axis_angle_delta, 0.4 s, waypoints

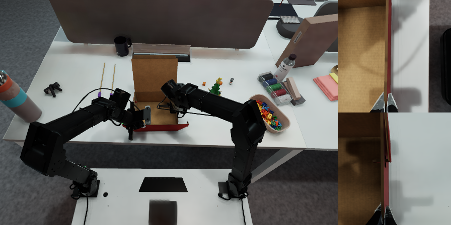R 345 -59 81, 42 1 -91, 3 -100 0, 3. L 255 96 80, 14 -56 -81, -99 -3 -15, 2. Camera -182 -1 871, 54 -2 -84, 0 -100 3

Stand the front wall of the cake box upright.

right rotation: 0.93 0.28 -0.24 0.1; gripper: 0.0
left position: 0.9 0.1 0.1; rotation: -0.05 1.00 0.00 8.8; gripper: 0.0
